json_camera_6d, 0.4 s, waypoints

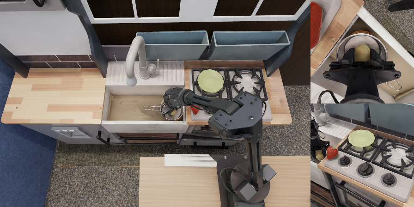R 65 25 780, 1 35 94, -77 61 -21, 31. Camera 700, -3 -36 -93
{"arm": {"position": [0.065, 0.025, 0.780], "rotation": [0.643, 0.716, -0.274, -0.766, 0.607, -0.212], "gripper": 0.031}}

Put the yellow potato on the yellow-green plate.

{"arm": {"position": [0.068, 0.010, 0.754], "rotation": [0.643, 0.715, -0.275, -0.766, 0.607, -0.212], "gripper": 0.020}}
